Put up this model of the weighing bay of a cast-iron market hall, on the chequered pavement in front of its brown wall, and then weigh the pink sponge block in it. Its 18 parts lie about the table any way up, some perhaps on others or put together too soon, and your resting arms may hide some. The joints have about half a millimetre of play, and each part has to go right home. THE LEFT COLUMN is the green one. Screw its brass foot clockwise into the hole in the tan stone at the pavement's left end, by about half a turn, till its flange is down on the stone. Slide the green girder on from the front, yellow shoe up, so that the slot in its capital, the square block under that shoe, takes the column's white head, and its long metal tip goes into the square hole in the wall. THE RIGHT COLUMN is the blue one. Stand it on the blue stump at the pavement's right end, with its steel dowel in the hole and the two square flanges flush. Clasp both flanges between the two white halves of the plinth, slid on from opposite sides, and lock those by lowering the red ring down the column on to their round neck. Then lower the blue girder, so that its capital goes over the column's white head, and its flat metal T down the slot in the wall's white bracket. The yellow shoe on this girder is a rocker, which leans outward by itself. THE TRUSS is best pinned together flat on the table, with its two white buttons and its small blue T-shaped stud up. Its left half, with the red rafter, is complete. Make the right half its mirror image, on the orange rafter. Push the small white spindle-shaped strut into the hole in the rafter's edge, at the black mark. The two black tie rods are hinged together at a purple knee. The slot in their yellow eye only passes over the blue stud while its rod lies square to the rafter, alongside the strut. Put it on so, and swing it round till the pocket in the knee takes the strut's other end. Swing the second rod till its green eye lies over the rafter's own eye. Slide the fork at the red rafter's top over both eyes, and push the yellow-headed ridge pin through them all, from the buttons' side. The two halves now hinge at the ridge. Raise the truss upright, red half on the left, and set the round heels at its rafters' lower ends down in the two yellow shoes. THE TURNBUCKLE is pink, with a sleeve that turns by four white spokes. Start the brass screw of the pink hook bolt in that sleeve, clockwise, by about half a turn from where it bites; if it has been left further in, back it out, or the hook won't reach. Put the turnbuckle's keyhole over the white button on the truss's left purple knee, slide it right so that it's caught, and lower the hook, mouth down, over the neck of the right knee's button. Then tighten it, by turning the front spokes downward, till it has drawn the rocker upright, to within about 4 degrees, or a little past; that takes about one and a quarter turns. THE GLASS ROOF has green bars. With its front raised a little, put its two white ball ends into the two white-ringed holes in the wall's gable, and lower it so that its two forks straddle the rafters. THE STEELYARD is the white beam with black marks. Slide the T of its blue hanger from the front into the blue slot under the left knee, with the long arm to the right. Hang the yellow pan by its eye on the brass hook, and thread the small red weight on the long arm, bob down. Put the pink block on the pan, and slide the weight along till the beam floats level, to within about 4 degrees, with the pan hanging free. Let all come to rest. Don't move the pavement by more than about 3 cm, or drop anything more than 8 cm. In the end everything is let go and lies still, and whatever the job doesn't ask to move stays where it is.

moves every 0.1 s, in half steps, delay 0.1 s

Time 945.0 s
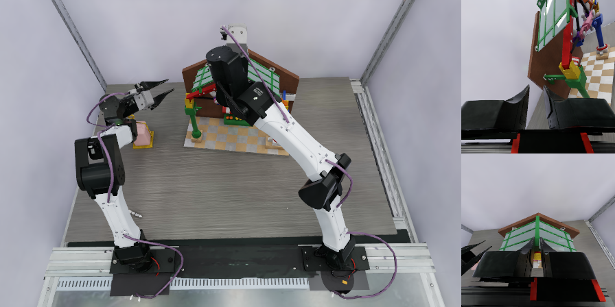C560 R501641408511516598599501489009 L447674420589483543543563435029

R502508499
R502508499
R502508499
R502508499
R501508497
R499508498
R499508498
R501506497
R501506497
R501506497
R501506497
R501506497
R501508497
R501508497
R501506497
hold
R503494497
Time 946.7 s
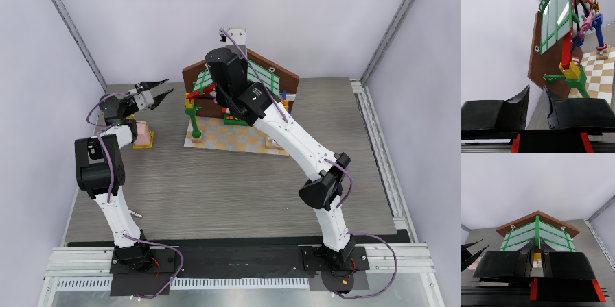C560 R501643408511518598599499489009 L447674420589483543543563435029

R503494497
R503494497
R503494497
R503494497
R503494497
R503494497
R503494497
R503494497
R503494497
R503494497
R505492496
R506492494
R506492494
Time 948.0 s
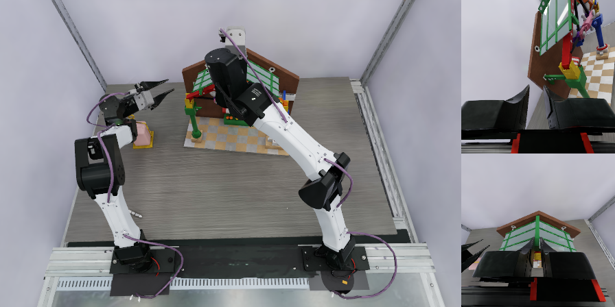C560 R500643408511517598599499489009 L447674420589483543543563435029

R506490494501502502491
R504488494
R506488494
R506488494
R504488494
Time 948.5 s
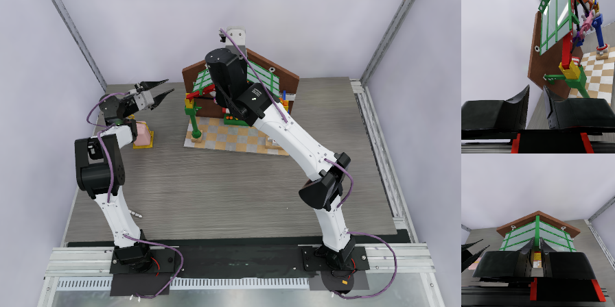C560 R500643408511517598599499489009 L447674420589483543543563435029

R504488494
R504488494
R504488494
R505490496
R503490497
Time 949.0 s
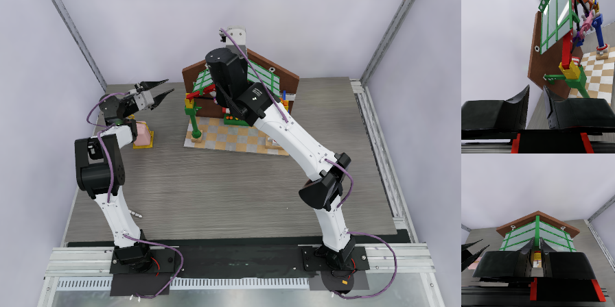C560 R501643408511518598599499489009 L447674420589483543543563435029

R501496497
hold
hold
hold
hold
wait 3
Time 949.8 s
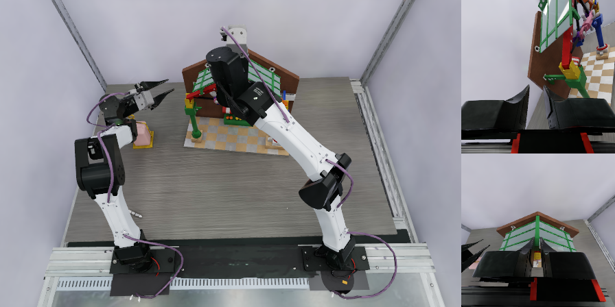C560 R501642408511518598599500489009 L447674420589483543543563435029

hold
hold
hold
hold
hold
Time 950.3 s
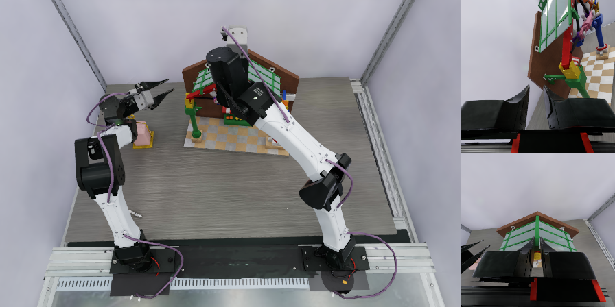C560 R501642408512517598599500488009 L447674420589483543543563435029

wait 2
R499498503
hold
R499500504
R496508508
R494514506
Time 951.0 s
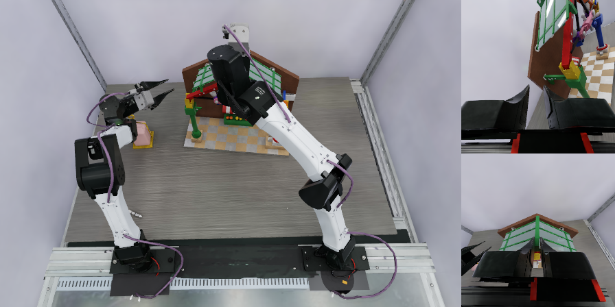C560 R502640407512516598599501488009 L447674420589483543543563435029

R494514506
R496514506
R496512506
R496514506
R496514506
R496514506
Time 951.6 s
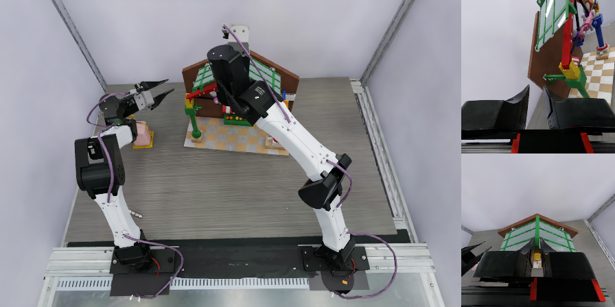C560 R502640408512516598599501488009 L447674420589483543543563435029

R496514506
R496514506
R496514506
R496514506
R496514506
R496514506
R496514506
R496514506
R496512506
R496512506
R496512506
R497508503
R499504503
hold
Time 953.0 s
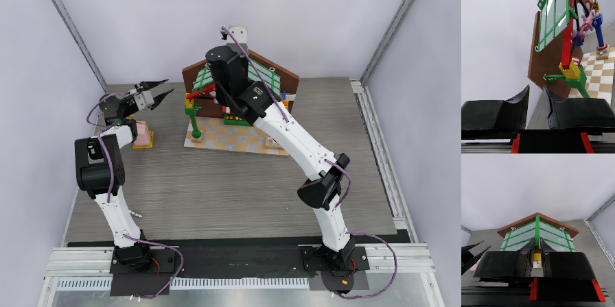C560 R501641408512517598599500488009 L447674420589483543543563435029

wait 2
R499502504
R502502506
R499502504
R501502504
R501502504
R501500504
R501500504
R501500504
R501502504
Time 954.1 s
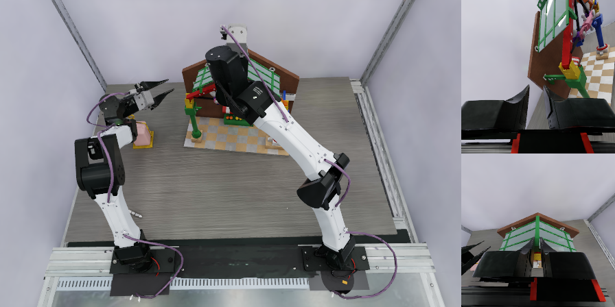C560 R501641408512517598599501488009 L447674420589483543543563435029

R501502504
R501502504
R501502504
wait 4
R499500503
R499500504
R497500503
